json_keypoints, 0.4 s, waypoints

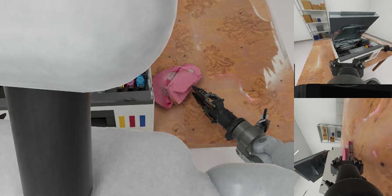R 510 -202 63, 74 65 -17, -12 -13 -98, 31. L 299 325 233, 79 -24 -56, -28 -96 2, 89. Camera -119 -109 1028, 52 5 -85, 9 -100 0
{"right": {"points": [421.1, -280.7, 84.0, 512.5, -199.0, 88.2, 506.6, -205.5, 38.3]}, "left": {"points": [203.5, 353.6, 300.1, 283.8, 272.6, 234.0, 313.9, 377.7, 232.2]}}

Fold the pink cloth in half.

{"right": {"points": [422.9, -277.2, 80.1, 513.7, -196.4, 80.9, 509.6, -200.9, 42.1]}}
